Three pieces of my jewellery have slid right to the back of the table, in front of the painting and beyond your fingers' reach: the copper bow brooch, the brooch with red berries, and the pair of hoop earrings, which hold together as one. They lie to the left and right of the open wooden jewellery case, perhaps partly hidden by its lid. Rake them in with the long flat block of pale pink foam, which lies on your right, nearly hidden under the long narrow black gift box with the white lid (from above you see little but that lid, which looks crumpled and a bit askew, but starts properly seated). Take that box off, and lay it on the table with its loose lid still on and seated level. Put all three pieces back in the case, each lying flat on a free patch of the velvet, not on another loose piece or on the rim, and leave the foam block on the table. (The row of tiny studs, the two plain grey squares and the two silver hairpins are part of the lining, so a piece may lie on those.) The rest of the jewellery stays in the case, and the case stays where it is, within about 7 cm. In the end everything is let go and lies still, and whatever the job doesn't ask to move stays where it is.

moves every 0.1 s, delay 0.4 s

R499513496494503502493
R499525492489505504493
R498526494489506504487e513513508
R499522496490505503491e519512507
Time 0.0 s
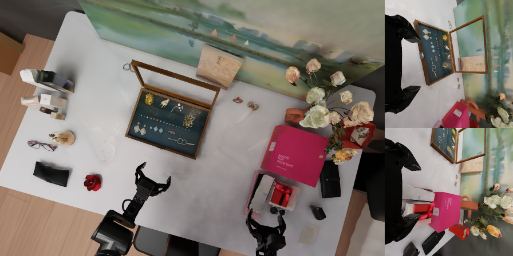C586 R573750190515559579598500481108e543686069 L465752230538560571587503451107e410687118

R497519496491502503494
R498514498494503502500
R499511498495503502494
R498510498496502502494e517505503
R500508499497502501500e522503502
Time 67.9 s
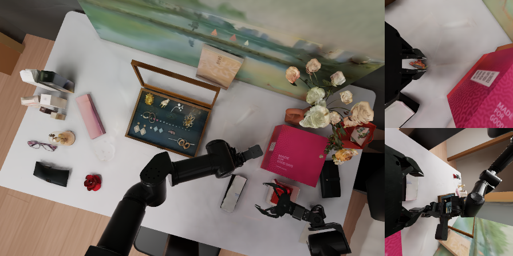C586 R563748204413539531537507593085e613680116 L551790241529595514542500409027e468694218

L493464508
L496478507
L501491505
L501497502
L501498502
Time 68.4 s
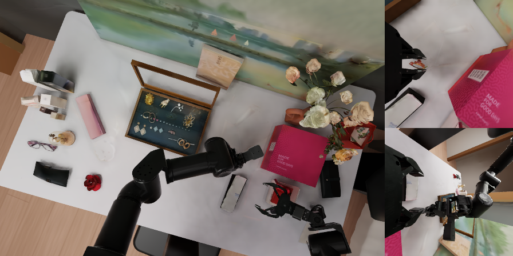C586 R563748204413539531537507593085e613680116 L548781241528595513542500409027e464694220

L501498502
L501498502
L501498502
hold
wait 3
L487500507
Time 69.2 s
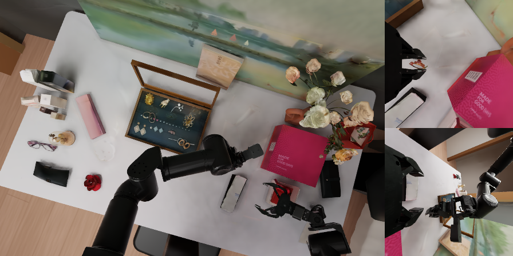C586 R563748204413539531537507593085e613680116 L548777242529595513542500409027e460693222

L474500514
L475501513
L477500511
L473500513
L466501517
L481501509
L481501509
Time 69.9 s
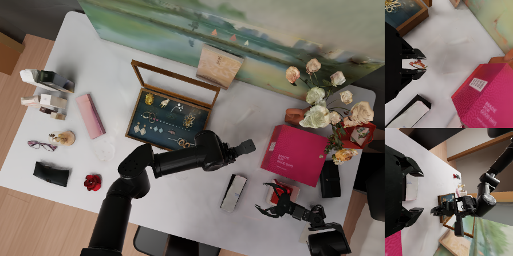C586 R563748204413539531537507593085e613680116 L538776247529595513542500409027e452692224

L475500512
L466501519
L481501509
L480501509
L474500511
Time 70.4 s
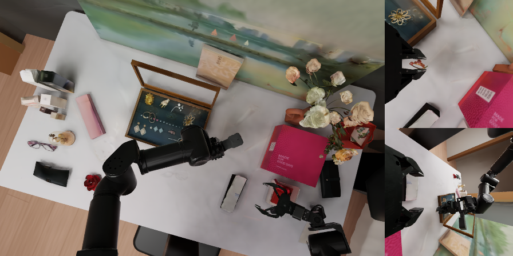C586 R563748204413539531537507593085e613680116 L527777253529595513542500409027e443690226

L466501518
L481501509e487499498
L481501509e487499498
L475501510
L465502517
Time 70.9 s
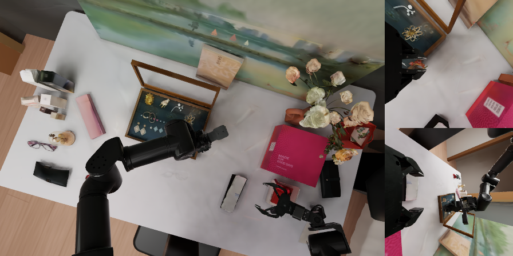C586 R563748204413539531537507593085e613680116 L511777261529595514542500409027e431687228

L480501509
L480501509
L474501512
L465501518
L480501509
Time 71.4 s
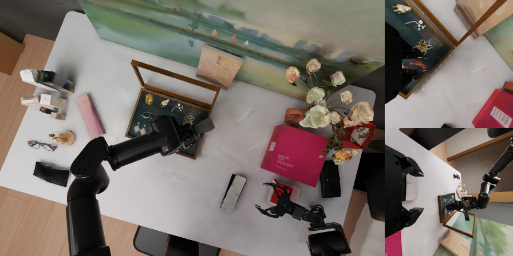C586 R563748204413539531537507593085e613680116 L499777267529595514543501410027e422683227

L479501510
L473501512
L465501518e484495495
L479502510e492500496
L480503508
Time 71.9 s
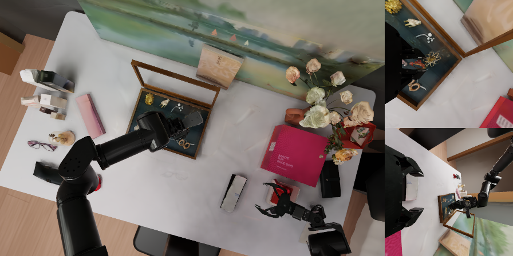C586 R563748204413539531537507593085e613680116 L489776272529595514542500409027e416680227

L473503512
L465504515
L479514509
L489525504
L495525497
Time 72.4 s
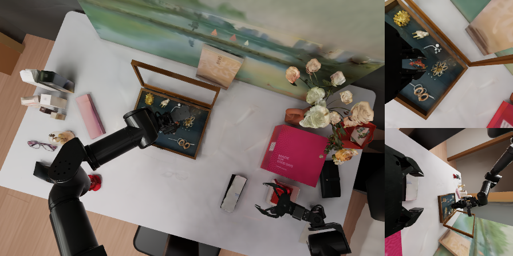C586 R563748204413539531537507593085e613680116 L477776279530595514542500409027e411678226

L496518496
L498509497499500500516
L498505497499500501516
L498503498499500501513
L499502498
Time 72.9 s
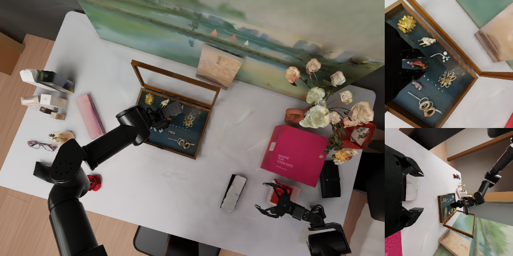C586 R563748204413539531537507593085e613680116 L469783283529595514542501409027e411679225

L498502499
L498502498
L499501499
L499487499
L498473499
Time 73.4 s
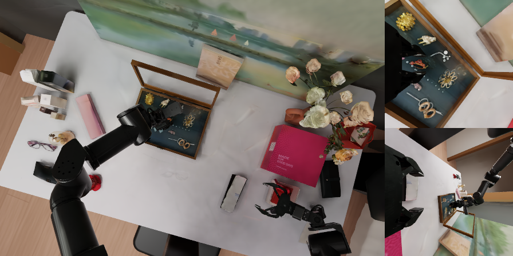C586 R563748204413539531537507593085e613680116 L469785282529595514542500409041e411679225

L496460500501500499511
L494456499501500499511
L487455496501500499524e473482491
L483455494501501499519e471480488
L482463492500500500523
L486469493500500500515
L494481498501500499508
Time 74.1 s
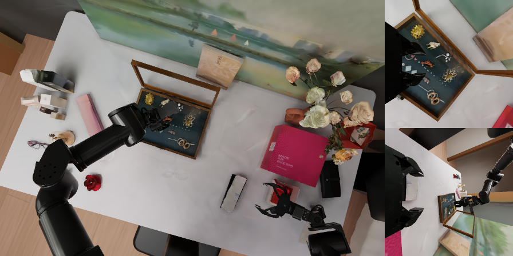C586 R563748204413539531537507593085e613680116 L465770280528595513543499410053e403672224

L499493501
L502499500
hold
hold
hold
